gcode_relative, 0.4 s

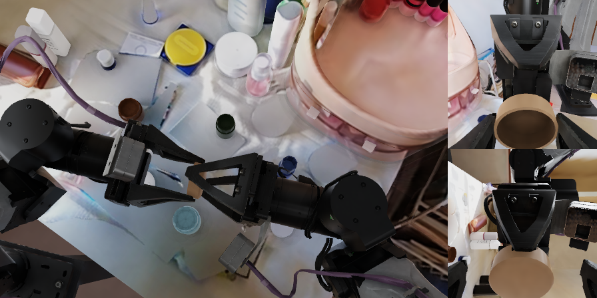R 189 23 217, 0 100 0, 1 0 100, 90. L 190 38 217, 0 -100 -1, -100 0 1, 44. Camera 112 -25 704, 25 6 -97, 23 -97 0

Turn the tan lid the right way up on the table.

T1 G91 G1 X0.2 Y-0.3 Z-0.3
T2 G91 G1 X0.0 Y0.0 Z0.1 A0.0 B0.0 C0.1 S0.0
